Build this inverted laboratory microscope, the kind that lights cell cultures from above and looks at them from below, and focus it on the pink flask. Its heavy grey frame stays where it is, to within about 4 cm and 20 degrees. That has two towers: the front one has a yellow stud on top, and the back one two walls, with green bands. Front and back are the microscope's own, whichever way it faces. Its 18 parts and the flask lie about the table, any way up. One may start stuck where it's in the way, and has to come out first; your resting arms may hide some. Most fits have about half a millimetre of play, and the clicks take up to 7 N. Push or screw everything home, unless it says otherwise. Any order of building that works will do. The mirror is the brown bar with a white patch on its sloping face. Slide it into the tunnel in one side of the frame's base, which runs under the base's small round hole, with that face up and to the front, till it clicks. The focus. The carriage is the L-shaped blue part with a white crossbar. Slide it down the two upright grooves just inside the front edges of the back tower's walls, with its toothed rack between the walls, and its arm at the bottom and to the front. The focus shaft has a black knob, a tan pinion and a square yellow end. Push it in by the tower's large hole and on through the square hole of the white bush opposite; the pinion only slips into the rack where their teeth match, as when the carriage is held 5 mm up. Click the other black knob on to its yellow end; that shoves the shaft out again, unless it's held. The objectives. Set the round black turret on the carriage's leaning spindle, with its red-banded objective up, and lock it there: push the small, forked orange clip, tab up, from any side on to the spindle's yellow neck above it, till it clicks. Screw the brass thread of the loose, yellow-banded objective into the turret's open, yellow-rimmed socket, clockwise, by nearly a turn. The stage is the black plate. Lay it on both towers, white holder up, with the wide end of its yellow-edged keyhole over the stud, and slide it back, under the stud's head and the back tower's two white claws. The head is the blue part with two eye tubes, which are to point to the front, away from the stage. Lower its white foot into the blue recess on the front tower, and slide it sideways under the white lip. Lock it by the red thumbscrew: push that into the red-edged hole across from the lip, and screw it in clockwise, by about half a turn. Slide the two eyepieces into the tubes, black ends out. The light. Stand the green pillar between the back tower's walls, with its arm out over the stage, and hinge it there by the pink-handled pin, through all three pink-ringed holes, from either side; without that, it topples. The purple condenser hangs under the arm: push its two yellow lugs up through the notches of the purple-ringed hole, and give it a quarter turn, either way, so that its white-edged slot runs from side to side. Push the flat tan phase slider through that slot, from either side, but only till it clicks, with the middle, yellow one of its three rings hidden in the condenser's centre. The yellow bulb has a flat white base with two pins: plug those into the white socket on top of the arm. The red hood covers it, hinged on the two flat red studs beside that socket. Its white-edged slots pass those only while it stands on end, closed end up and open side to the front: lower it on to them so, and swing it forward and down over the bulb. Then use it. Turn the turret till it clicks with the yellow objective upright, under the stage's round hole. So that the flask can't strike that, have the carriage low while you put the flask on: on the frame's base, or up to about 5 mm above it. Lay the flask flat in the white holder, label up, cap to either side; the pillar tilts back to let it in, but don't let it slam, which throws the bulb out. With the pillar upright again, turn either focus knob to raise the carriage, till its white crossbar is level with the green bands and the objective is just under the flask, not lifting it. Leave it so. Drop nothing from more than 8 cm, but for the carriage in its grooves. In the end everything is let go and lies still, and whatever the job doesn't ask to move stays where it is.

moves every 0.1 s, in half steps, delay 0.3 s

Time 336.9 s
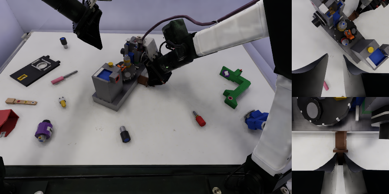C549 R509617365437573528543502590010 L468581375568572517535489407033

R470496524507500505491
R465496526507500505491
R459494528508500508491
R459494528508500508491
R500500500500500500491
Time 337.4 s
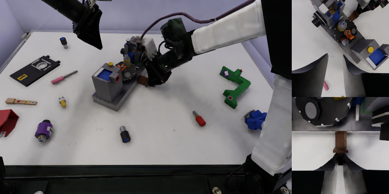C549 R509617365439574527543503590010 L468581375568572517535489407033

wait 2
R497500503
R497498503505500504514
R498498506508500506508
R499496506510500507507
R493482521517500512500
